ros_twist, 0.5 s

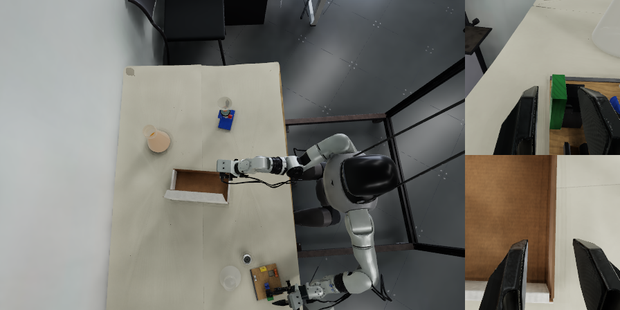R 443 -115 86, 67 -8 -74, -13 -99 -1, 32. L 286 397 47, 95 13 -27, 14 -99 1, 27. Camera 417 89 1143, -2 -25 -97, -100 10 0

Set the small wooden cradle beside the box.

right_twist: {linear: {x: -0.059, y: 0.027, z: 0.019}, angular: {x: 0.02, y: -0.07, z: 0.68}}
right_gripper: {position: 0.042}
left_twist: {linear: {x: 0.013, y: 0.002, z: -0.003}, angular: {x: 0.00, y: -0.03, z: 0.00}}
left_gripper: {position: 0.024}
